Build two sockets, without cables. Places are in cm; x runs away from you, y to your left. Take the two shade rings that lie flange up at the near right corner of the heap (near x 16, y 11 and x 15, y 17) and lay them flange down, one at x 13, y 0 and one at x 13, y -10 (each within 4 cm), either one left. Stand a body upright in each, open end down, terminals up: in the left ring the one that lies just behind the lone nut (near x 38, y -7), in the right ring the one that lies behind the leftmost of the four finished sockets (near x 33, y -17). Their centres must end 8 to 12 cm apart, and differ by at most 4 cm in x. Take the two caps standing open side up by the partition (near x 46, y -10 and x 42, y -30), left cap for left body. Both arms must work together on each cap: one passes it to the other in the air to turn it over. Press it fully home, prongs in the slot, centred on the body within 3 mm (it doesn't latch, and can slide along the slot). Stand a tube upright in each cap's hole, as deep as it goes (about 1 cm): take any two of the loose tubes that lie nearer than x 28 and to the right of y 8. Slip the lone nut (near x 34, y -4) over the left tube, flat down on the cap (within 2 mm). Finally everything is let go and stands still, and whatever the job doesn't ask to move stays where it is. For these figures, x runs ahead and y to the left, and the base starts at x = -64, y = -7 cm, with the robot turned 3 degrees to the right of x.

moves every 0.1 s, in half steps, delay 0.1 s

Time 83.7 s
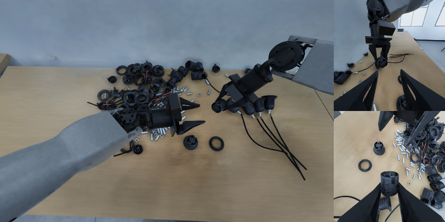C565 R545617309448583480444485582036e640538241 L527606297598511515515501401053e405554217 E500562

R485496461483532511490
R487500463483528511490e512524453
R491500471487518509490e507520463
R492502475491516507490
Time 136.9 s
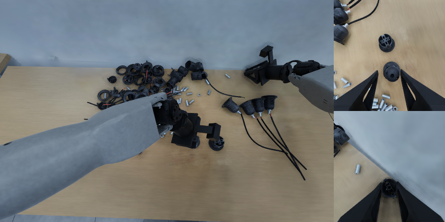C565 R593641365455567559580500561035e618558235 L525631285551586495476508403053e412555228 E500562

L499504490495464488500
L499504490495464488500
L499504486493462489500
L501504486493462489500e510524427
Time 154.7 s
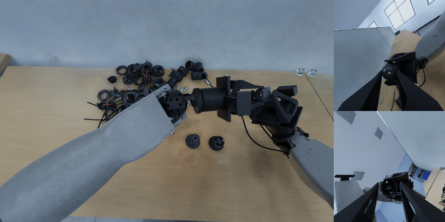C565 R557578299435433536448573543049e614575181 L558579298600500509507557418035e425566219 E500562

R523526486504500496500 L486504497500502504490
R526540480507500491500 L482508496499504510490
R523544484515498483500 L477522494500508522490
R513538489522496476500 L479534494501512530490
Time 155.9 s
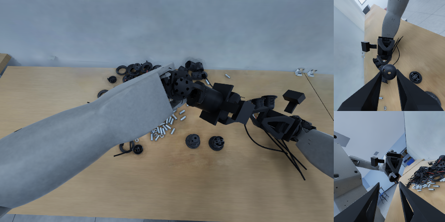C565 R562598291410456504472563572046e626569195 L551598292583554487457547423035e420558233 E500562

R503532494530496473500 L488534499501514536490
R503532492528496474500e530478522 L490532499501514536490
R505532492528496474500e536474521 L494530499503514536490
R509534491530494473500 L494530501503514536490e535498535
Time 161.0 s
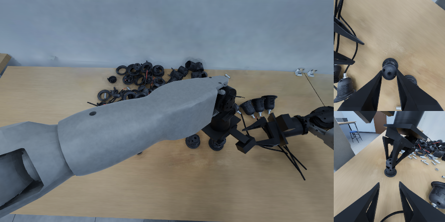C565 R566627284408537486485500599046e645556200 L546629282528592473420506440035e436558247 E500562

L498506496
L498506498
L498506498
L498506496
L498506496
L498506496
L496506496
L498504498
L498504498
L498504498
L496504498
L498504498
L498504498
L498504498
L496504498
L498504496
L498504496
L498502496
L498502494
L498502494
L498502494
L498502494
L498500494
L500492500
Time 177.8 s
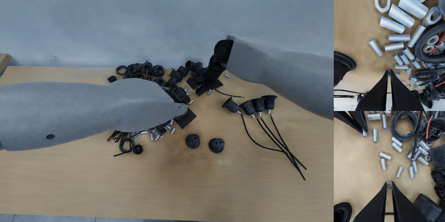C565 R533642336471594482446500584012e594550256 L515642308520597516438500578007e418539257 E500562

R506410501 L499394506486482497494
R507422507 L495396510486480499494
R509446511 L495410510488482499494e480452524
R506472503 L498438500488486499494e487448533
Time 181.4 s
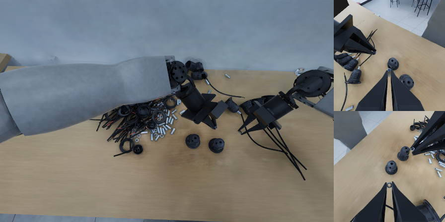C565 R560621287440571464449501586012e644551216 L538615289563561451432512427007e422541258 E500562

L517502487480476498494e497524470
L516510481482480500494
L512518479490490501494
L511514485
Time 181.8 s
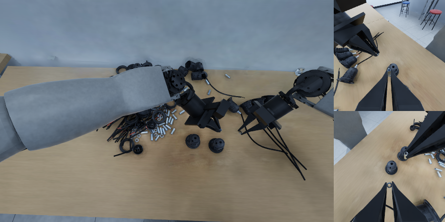C565 R560621287440571464449501586012e644551216 L541617286571554454445502417007e421545253 E500562

L509510491
L510506495
L508504499
L506504499
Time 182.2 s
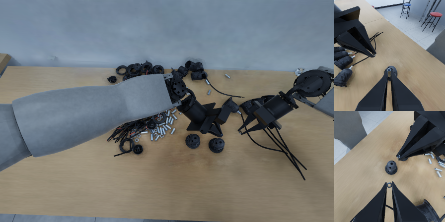C565 R560621287440571464449501586012e644551216 L543620284572553454446500416007e422547252 E500562

L506508496
L504506496
L504504498
L504502500
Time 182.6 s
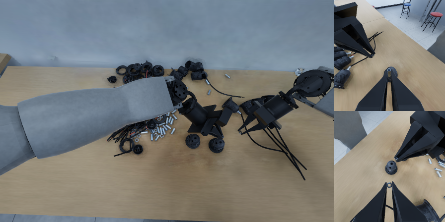C565 R560621287440571464449501586012e644551216 L544621282572553454446500416007e423548251 E500562

hold
hold
L500496504
L498496504
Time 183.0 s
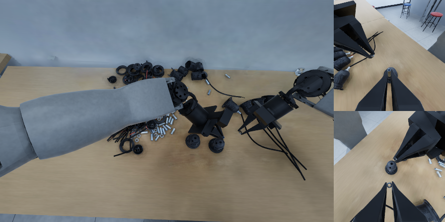C565 R560621287440571464449501586012e644551216 L544622282572553454446500416007e424548251 E500562

L498496504
L500496502
L500496502
L500500500
L500502498
L503506494
L505508492
L507512487
L507514483
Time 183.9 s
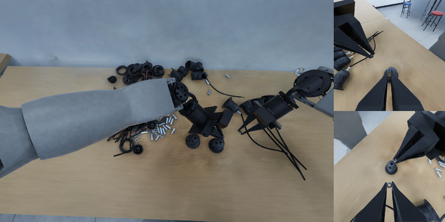C565 R560621287440571464449501586012e644551216 L545623282572553455446501416007e424548251 E500562

L507512485
L505510490
L506506496
L504504496
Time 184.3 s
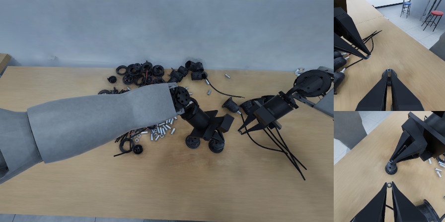C565 R560621287440571464449501586012e644551216 L546625280572553455446501416007e425550250 E500562

L502502498498500498494
L500500498496500496494
L500500500493498493494
L498502502491498491494
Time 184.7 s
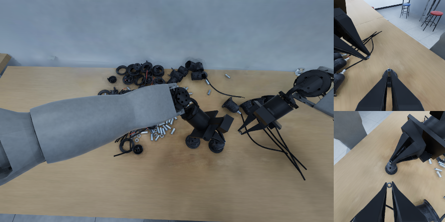C565 R560621287440571464449501586012e644551216 L546625280573551454446502416007e425550250 E500562

L496502500491500489494
L496500502491500489494
L496500502491500489494
L496502502491498489494
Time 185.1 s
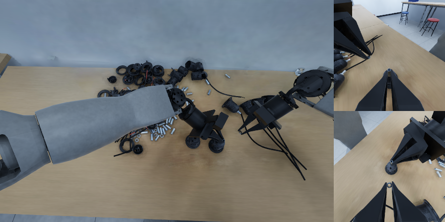C565 R560621287440571464449501586012e644551216 L546625280576543451445502416007e427552249 E500562

L496502500491498489494
L496504500491500489494
L498502500491500489494
L498502502491500489494
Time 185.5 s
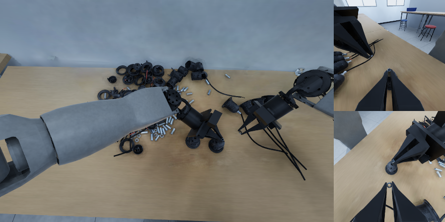C565 R560621287440571464449501586012e644551216 L545625281579534450446502416007e429553248 E500562

L498502500493498491494
L498502500496498494494
hold
hold
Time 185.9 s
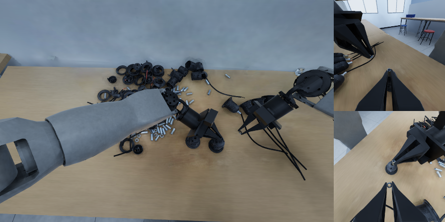C565 R560621287440571464449501586012e644551216 L545625281581528449446502416007e430555247 E500562

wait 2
L500496500
L500492500
L497480506505500510494
L491470513510500517494
L485460517516502523494
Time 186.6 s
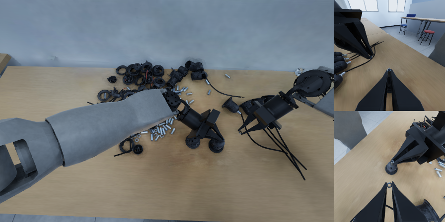C565 R560621287440571464449501586012e644551216 L546625280580531449446499416007e429554248 E500562

L481456536522500528494
L486470525520500522494
L497482510513500515494
L503504494507500507494
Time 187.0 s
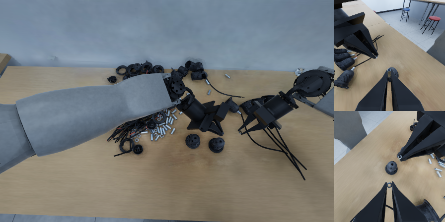C565 R560621287440571464449501586012e644551216 L544618285574550454447501415007e423548251 E500562

L505516484
L507512485
L509508489
L509506491
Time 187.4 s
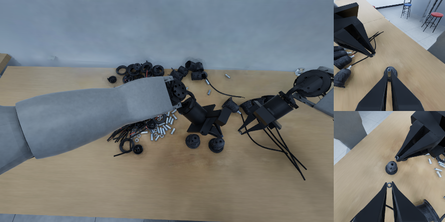C565 R560621287440571464449501586012e644551216 L543621283572553455447500415007e423548251 E500562

L509508493
L507508493
L505504494
L504500496
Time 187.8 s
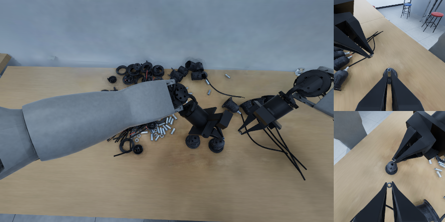C565 R560621287440571464449501586012e644551216 L545623282572553455447500415007e424549251 E500562

hold
L502498500
hold
hold
hold
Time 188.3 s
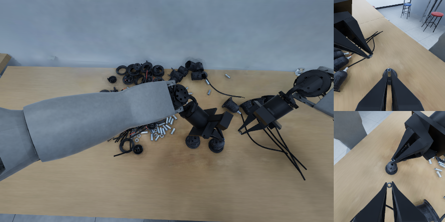C565 R560621287440571464449501586012e644551216 L545624281572552455447501415007e424549251 E500562

hold
L502500500
L504502498
L506506496
L505510494
L503510494
L503508494
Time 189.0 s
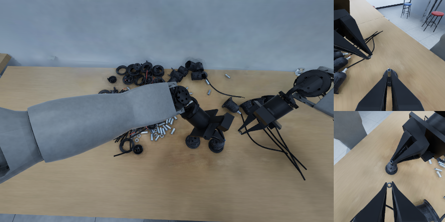C565 R560621287440571464449501586012e644551216 L546625280572552455447501415007e425550250 E500562

L502504498
hold
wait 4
L500498500498500498494
hold
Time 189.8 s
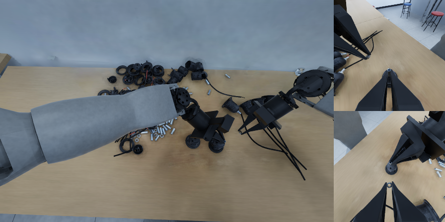C565 R560621287440571464449501586012e644551216 L547626280572552455447501415007e425550250 E500562

L500498500494500495494
L498496502493500491494
L496500502491500489494
L496500502491500487494
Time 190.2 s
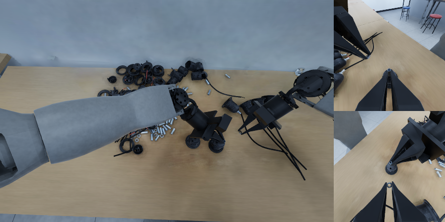C565 R560621287440571464449501586012e644551216 L546626280574548453446501416007e426551250 E500562

L498500502491500487494
L498500500491500489494
L498498502491500489494
L498498502491498487494
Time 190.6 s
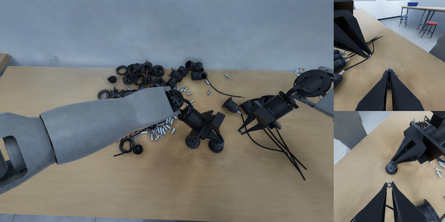C565 R560621287440571464449501586012e644551216 L546626280577540451446501416007e428553249 E500562

L500498502491498487494
L500498502491500489494
L502498502493500493494
L502498502496500494494
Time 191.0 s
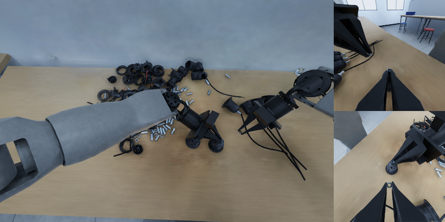C565 R560621287440571464449501586012e644551216 L545627280580530448446501416007e430555248 E500562

hold
hold
hold
hold
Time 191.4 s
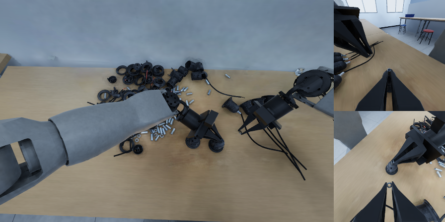C565 R560621287440571464449501586012e644551216 L545627281581528448446501416007e431555248 E500562

hold
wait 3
L500498500500500500518
L500498500500500500518
L500498502500500500515
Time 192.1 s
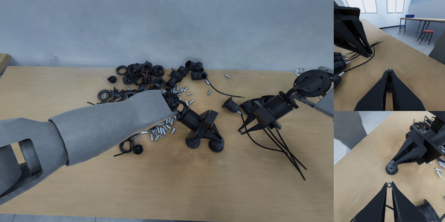C565 R560621287440571464449501586012e644551216 L545626281581528448446501416009e431555247 E500562

hold
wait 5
L498492500
L498488500
L494472504
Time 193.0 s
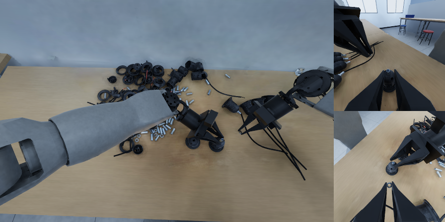C565 R560621287440571464449501586012e644551216 L546626280581528448446501416024e431555248 E500562

L493458509
L485458515510506499500
L480466524520514500500
L480482524528520502500
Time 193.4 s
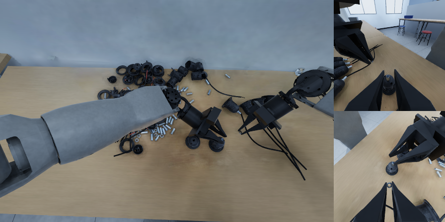C565 R560621287440571464449501586012e644551216 L545620281579528446443503418024e429553249 E500562

L484492521530524501500
L483498517530526501500
L483498517532526501500
L482498520532526499500
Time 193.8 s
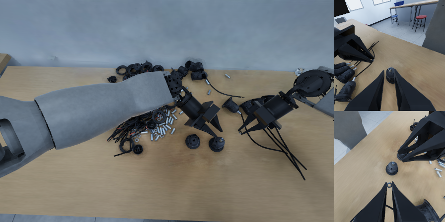C565 R560621287440571464449501586012e644551216 L541619284570541441430518431024e428549254 E500562

L484494519532526499500e503490514
L486496519532526501500e503490510
L489496517530526499500
L487498511530526499500
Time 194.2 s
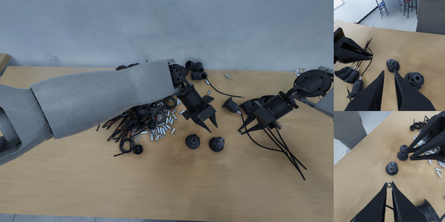C565 R560621287440571464449501586012e644551216 L537619288559555440419532450024e429547257 E500562

L487498515530526499500
L486494519530526499500
L486496519532524501500
L483498517532524501500
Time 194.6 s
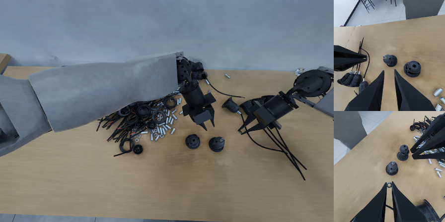C565 R560621287440571464449501586012e644551216 L535620290548566442412539471024e429545259 E500562

L485496515530526499500
L480498520530526499500
L480496520530526499500
L481496518530526499500
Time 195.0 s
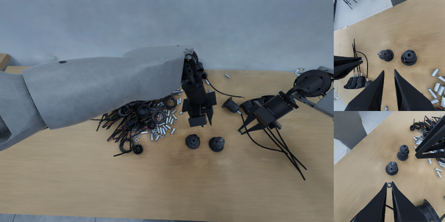C565 R560621287440571464449501586012e644551216 L533620293537579452409542500024e428543260 E500562

L483496517530524499500
L481496518530524501500e481470514
L479498516530524501500e478462520
L476498522532526503500
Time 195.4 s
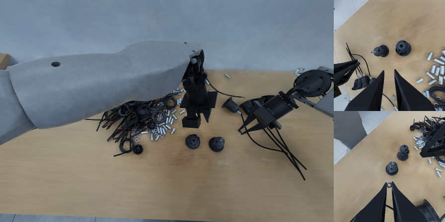C565 R560621287440571464449501586012e644551216 L530621296529588463412540525024e426541261 E500562

L481484534534524499500
L482490524532526499500e477460518
L479496516530526501500e478456520
L478494524530526501500
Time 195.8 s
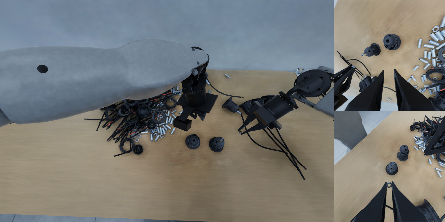C565 R560621287440571464449501586012e644551216 L527621299523595479419531549024e422535263 E500562

L483486532532524499500
L480494526532524501500e479464512
L477500516530524501500e479462512
L462516525528524502500
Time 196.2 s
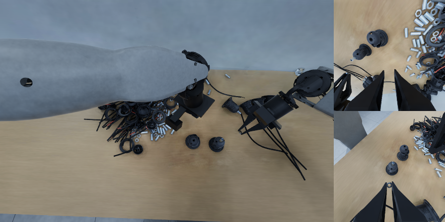C565 R560621287440571464449501586012e644551216 L523622303520598496429517569024e418530265 E500562

L455524540528520500500
L460524524516512503500
L465528517510506501500
L475530516508506499500e490516481
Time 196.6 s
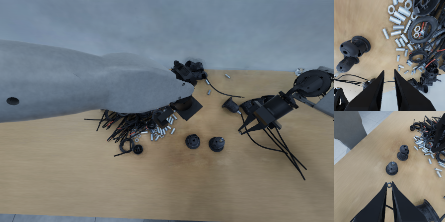C565 R560621287440571464449501586012e644551216 L517626307520598509439505579024e415527265 E500562

L473532518508506501500e492522477
L476534504504504502500
L482524496
L492516503
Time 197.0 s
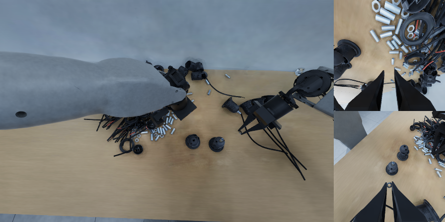C565 R560621287440571464449501586012e644551216 L514631310521597513442502581024e414530262 E500562

L501512510502502500500e505518490
L503514512e507520487
L502516502
L503518492
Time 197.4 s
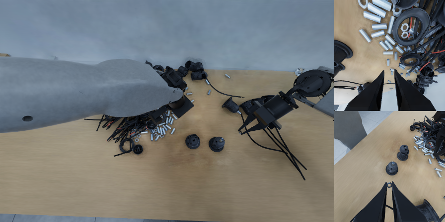C565 R560621287440571464449501586012e644551216 L513633314521596516441500581024e415532261 E500562

L504514500
L507510507
L504506506
Le501510492
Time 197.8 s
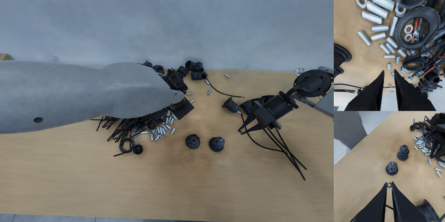C565 R560621287440571464449501586012e644551216 L513636314521597514442501581024e416533261 E500562

Le499510490
L498504496
L496506494
L496502496
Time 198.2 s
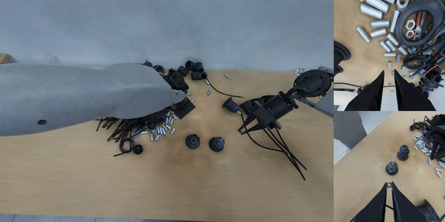C565 R560621287440571464449501586011e644551216 L514636314522597515442501581024e417534260 E500562

hold
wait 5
L500504502
L500508504
L502514504
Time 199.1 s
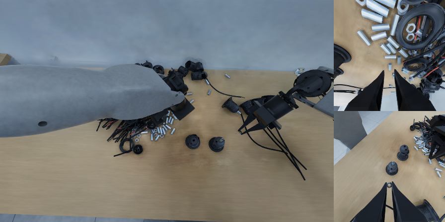C565 R560621287440571464449501586011e644551216 L514637314521597514442501582024e417535260 E500562

L504516504
L508516501
L506512499
L504510502
